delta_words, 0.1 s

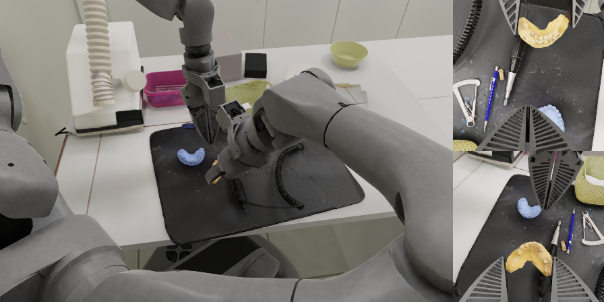R -5 645 575, -27 86 43, 84 0 54, 72. L -45 666 707, 7 99 -14, -90 0 -43, 1. Camera 756, 0 71 71, 100 0 0

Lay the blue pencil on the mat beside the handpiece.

R down 1 near 1 tipaway 0 close 8 L right 27 down 4 away 12 tipaway 2 cw 3 tipleft 1 open 23
